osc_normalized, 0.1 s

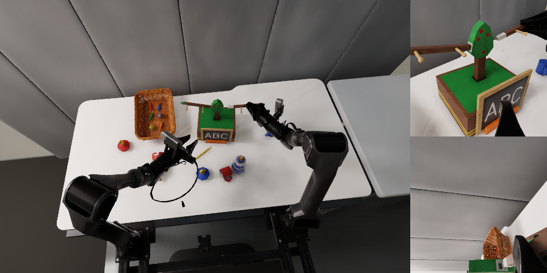R 470 -207 184, 85 51 -14, -4 -20 -98, 9. L 322 48 197, 69 -68 -26, -69 -72 7, 32. Camera -80 21 982, 47 -3 -88, -9 -100 -1

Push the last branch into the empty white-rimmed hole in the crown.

[0.000, 0.000, 0.000, 0.000, 0.000, 0.000, 1.00, -0.003, 0.006, 0.001, 0.013, -0.023, -0.009, 0.37]
